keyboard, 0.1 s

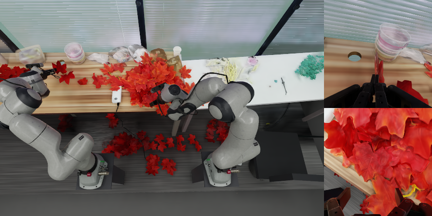R -13 1243 610, -28 93 23, 84 12 53, 88. L -807 1188 857, 25 57 78, 96 -27 -11, 3. Camera 1323, 2 91 41, 100 -2 0

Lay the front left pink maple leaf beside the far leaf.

R> a1 f5 q1 L> a4 f2 w1 q1 l1 x3
